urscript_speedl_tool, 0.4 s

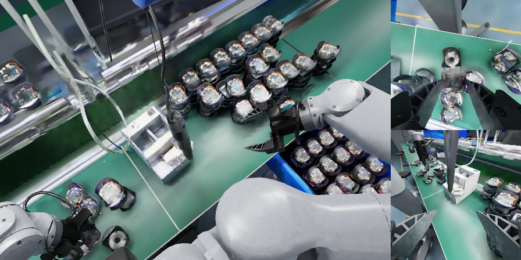R 134 638 267, -80 59 -3, -2 2 100, 78. L -296 725 12, 18 98 2, -63 13 -76, 45. Camera 841, -1 92 40, 100 1 0

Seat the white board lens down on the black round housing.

speedl(in_tool([-0.016, 0.050, -0.028, -0.18, -0.18, 0.11]), a=5) # right
rq_move(12) # right
speedl(in_tool([0.000, 0.015, 0.025, -0.24, -0.17, -0.09]), a=5) # left
rq_move(147) # left
